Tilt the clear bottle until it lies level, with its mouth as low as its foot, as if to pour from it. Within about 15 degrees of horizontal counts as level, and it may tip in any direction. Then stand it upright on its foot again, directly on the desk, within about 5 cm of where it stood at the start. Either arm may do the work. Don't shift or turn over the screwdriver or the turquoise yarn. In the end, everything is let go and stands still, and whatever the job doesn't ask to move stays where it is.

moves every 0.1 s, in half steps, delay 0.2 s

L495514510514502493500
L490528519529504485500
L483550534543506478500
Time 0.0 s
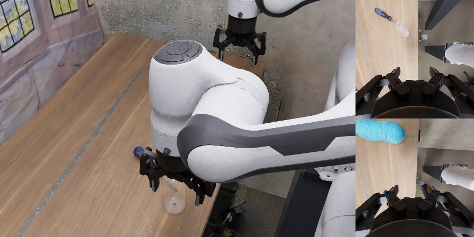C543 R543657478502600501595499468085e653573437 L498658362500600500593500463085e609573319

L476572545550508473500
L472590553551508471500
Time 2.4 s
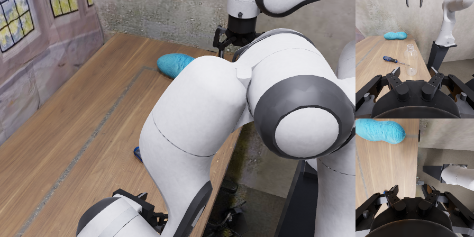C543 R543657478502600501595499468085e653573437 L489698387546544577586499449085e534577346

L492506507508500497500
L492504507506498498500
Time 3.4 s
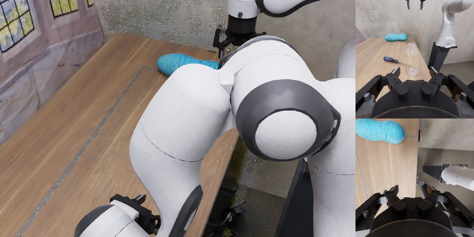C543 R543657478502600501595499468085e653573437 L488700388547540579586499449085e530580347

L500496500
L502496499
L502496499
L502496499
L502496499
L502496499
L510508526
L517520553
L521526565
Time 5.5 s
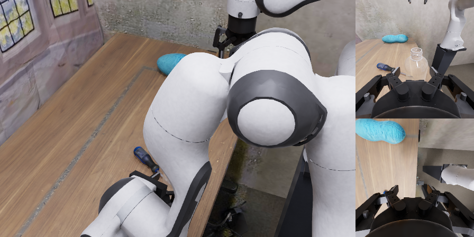C543 R543657478502600501595499468085e653573437 L496705409547538579586500449084e531580354

L509520501496500501460
L509520501496500501460
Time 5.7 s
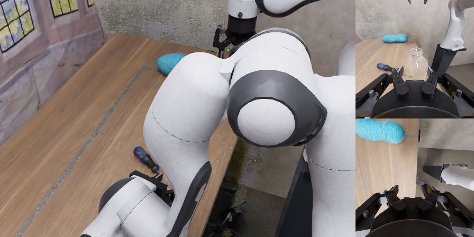C543 R543657478502600501595499468085e653573437 L496705409547538579586500449062e531580354

L509520501496500501460
L508520499496500501460
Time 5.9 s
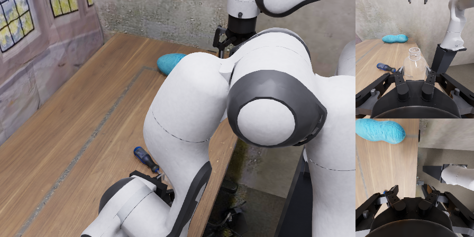C543 R543657478502600501595499468085e653573437 L496705409547538579586500449058e531580354

L508518497
L508518497
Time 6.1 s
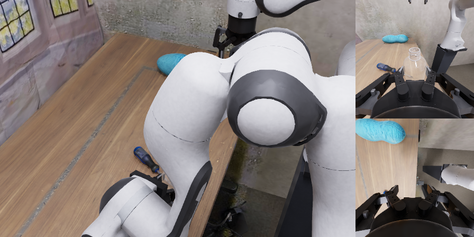C543 R543657478502600501595499468085e653573437 L496705410547538580586500449058e532580354

L508518497
L508518497
L508498497
L508478497
L508444497494500500490
L507410495492498496490
L507396495486492484490
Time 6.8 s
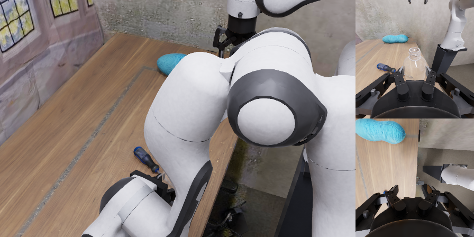C543 R543657478502600501595499468085e653573437 L496705410547538580586500449058e532580354

L509394488480486473490
L511418483462470442490
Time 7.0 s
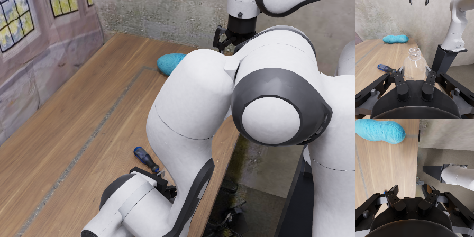C543 R543657478502600501595499468085e653573437 L496702411547538580587498450058e534579353

L514446480445458413490
L517468481433450392490
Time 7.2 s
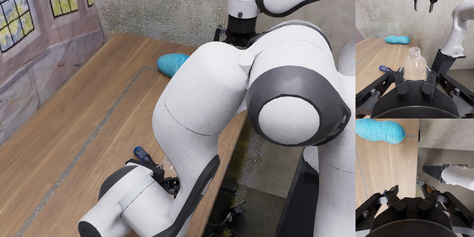C543 R543657478502600501595499468085e653573437 L495696412546538580589488455058e538576350

L515482482428446384490
L513486483428446384490
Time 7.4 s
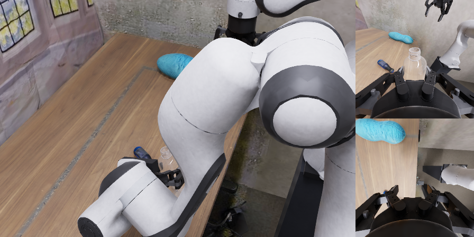C543 R543657478502600501595499468085e653573437 L495693412545538581588463469058e540574348

L511484483445460413490
L511484483445460412490
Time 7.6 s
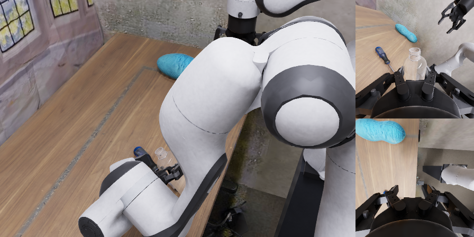C543 R543657478502600501595499468085e653573437 L495693412545538581575435489058e541574348

L509482484440456405490
L509482484432448389490
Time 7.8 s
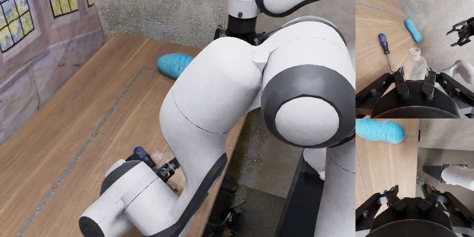C543 R543657478502600501595499468085e653573437 L496693412545539581557418508058e541574348

L509482484449464418490
L508482482468480452490
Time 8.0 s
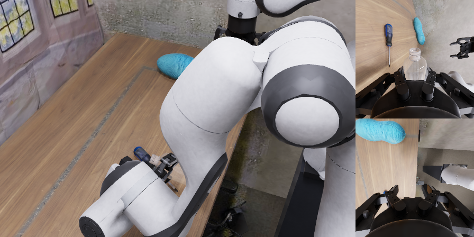C543 R543657478502600501595499468085e653573437 L496693411545539581533409526058e541574348

L508482482484494478490
L508482482490498491490
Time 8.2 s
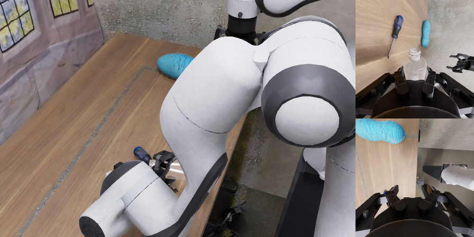C543 R543657478502600501595499468085e653573437 L496693411545539580509409539058e541574348

L509482484494502496490
L509482484494502496490
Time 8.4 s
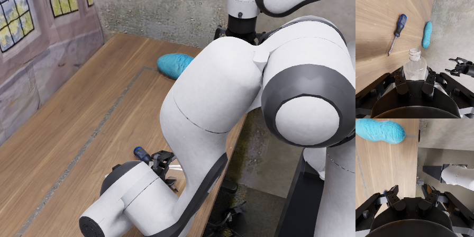C543 R543657478502600501595499468085e653573437 L496693411545539581504409542058e541574348

L508480487
L505480492
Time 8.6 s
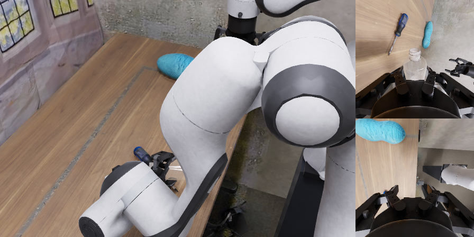C543 R543657478502600501595499468085e653573437 L496694410545540580503410543058e541574348

L505484496
L504490501
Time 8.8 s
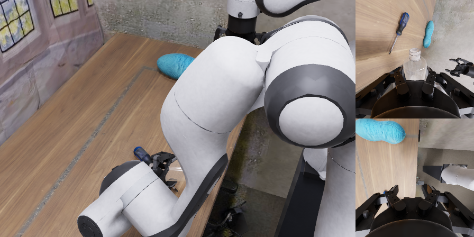C543 R543657478502600501595499468085e653573437 L496693409546541579502411545058e542573347

L504498501
hold
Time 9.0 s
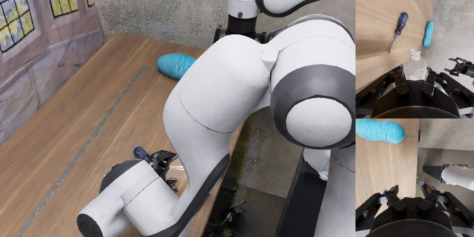C543 R543657478502600501595499468085e653573437 L496691409546541579502411545058e543572346

L500506500
L498504501
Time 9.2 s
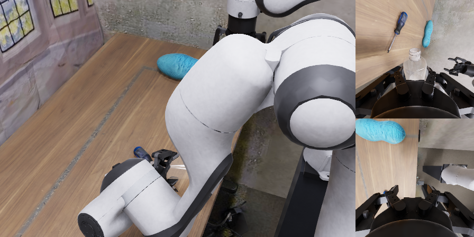C543 R543657478502600501595499468085e653573437 L497690409546541579502410545058e544572346

L496504501
L496504501
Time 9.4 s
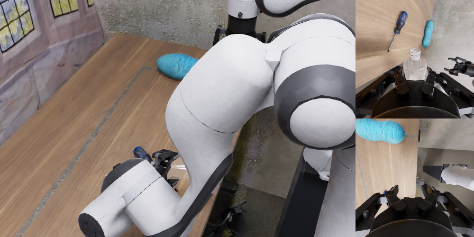C543 R543657478502600501595499468085e653573437 L497691409546540579502411545058e544572346

L496504501
L496504501
L496504501
L496504501
L496504501522520537490
L496504501544538574490
L496504501558552600490
L496504501546542579490
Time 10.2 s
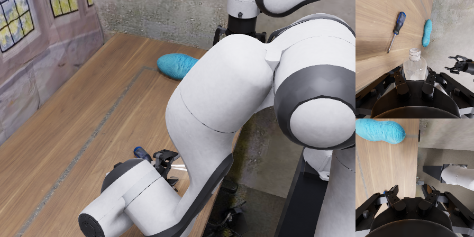C543 R543657478502600501595499468085e653573437 L497691409546540579511409540058e544572346

L496504501550544586490
L496504499556550597490
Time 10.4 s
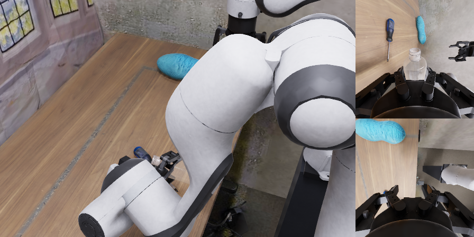C543 R543657478502600501595499468085e653573437 L497690409546540579532409528058e544572346

L496504499563556609490
L493504498550542584490
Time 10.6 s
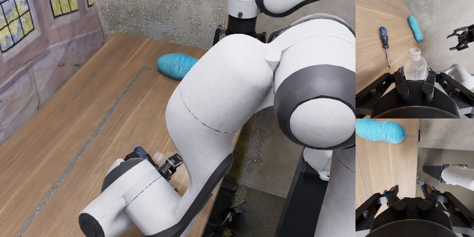C543 R543657478502600501595499468085e653573437 L497690410546540579557418508058e544572346

L493504498551544588490
L495504498556550597490
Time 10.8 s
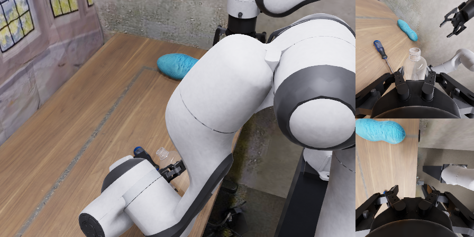C543 R543657478502600501595499468085e653573437 L497690410546540579576437487058e544572346

L496528499552546590490
L496550499541536572490
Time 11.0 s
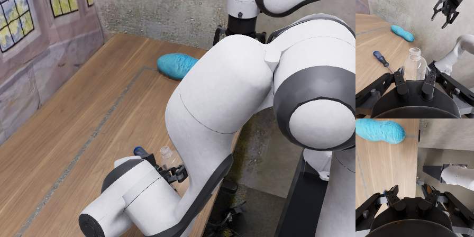C543 R543657478502600501595499468085e653573437 L497690410546540579586457471058e544572346

L494550500525522544490
L492560501513512523490
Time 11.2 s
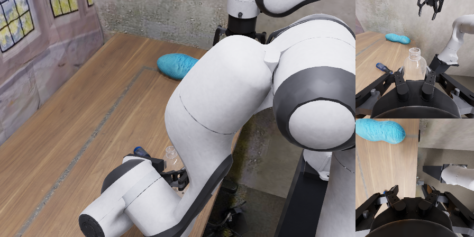C543 R543657478502600501595499468085e653573437 L498690409547539579588483456058e543572346

L489560504506504511490
L484556508503500508490
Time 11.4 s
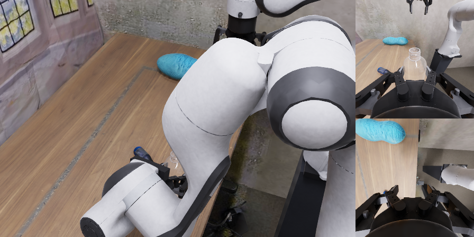C543 R543657478502600501595499468085e653573437 L499693409548540578586495450058e541573347

L482548509504498505490
L481542511504496505490
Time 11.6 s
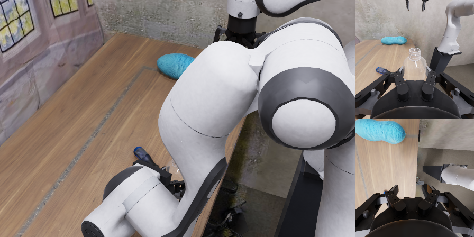C543 R543657478502600501595499468085e653573437 L499697408549540578585497448058e539575348

L479536512503494503490
L479532512503494503490
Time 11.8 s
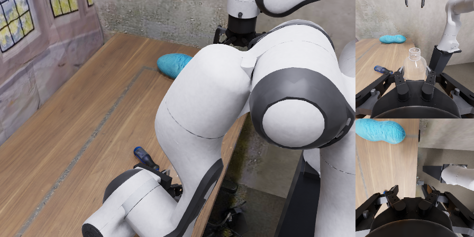C543 R543657478502600501595499468085e653573437 L500700408549541577585497447058e537576349

L479532512503494503490
L481532511506494504490
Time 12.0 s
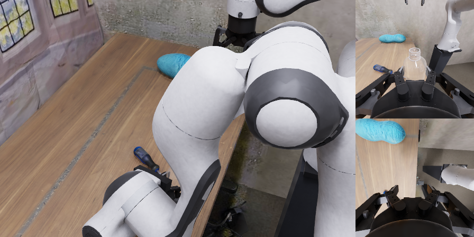C543 R543657478502600501595499468085e653573437 L500702408549541577585497447058e536577350

L481532513506494504490
L481528513504494505490
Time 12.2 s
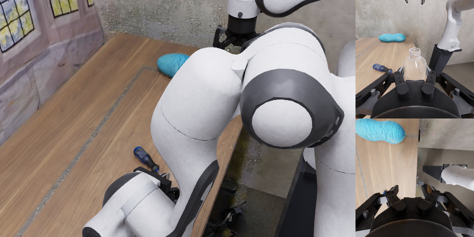C543 R543657478502600501595499468085e653573437 L499703408549541577585497447058e535578351

L481522513503494503490
L481516513503494503490
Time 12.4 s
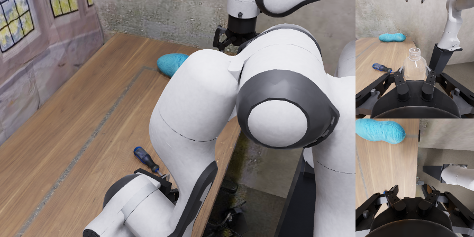C543 R543657478502600501595499468085e653573437 L499704408549541577585497447058e534578351

L481514511503494503490
L481514511503494503490
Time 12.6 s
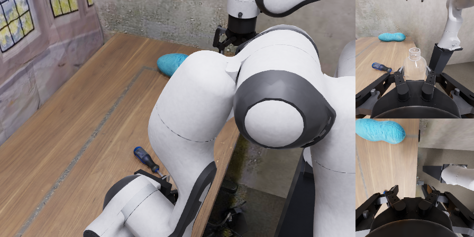C543 R543657478502600501595499468085e653573437 L499705408549541577585497447058e533579352

L481514511503494503490
L484514510503496503490
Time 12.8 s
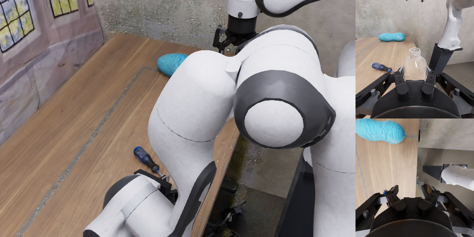C543 R543657478502600501595499468085e653573437 L499705408549541577585497447058e533579352

L489514506
L494514502
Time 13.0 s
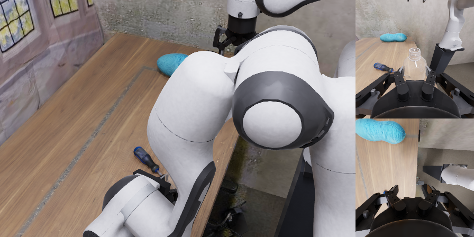C543 R543657478502600501595499468085e653573437 L498705409548540578586498448058e533579352

L497512499
L499512498
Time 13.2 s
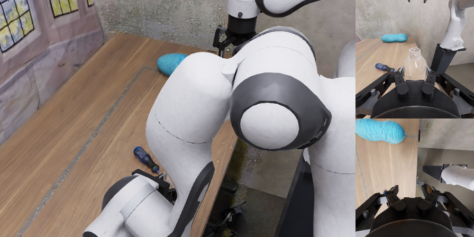C543 R543657478502600501595499468085e653573437 L497705410547539579586499449058e532579352

L499512498
L499512498
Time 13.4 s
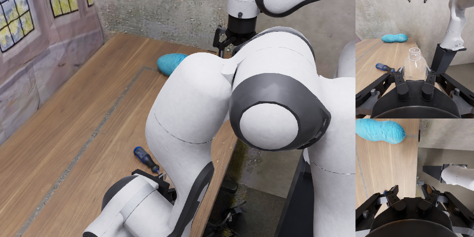C543 R543657478502600501595499468085e653573437 L497705410547539579586499449058e532579352

L499512498
L499512498
L499512498
L499512498
L499512498
L499512498498500501527
L499512498498500501527
L499512498498500501527
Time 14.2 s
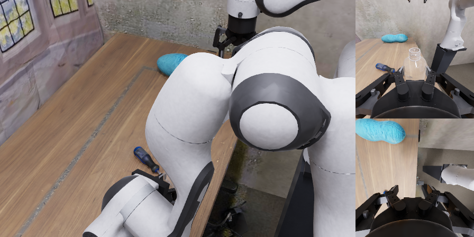C543 R543657478502600501595499468085e653573437 L497705410547539579586499449058e532580352

L499510498500500500519
L501498502500500500506
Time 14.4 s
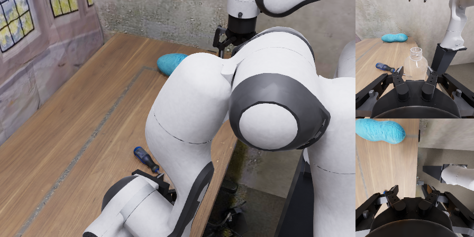C543 R543657478502600501595499468085e653573437 L497706410547540579586499449072e532580352

L501490502
L501484504
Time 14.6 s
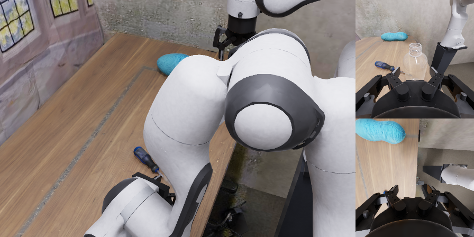C543 R543657478502600501595499468085e653573437 L497708409547541578586499449085e531581353

L503484501
L504486501
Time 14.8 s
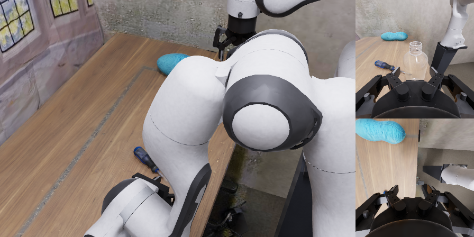C543 R543657478502600501595499468085e653573437 L497709409547541578586499449085e530581353

L504486501
L504486501
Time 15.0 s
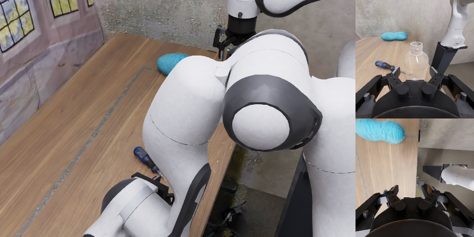C543 R543657478502600501595499468085e653573437 L496709409547541578586499449085e530581353

L504486501
L495476481
L486468461
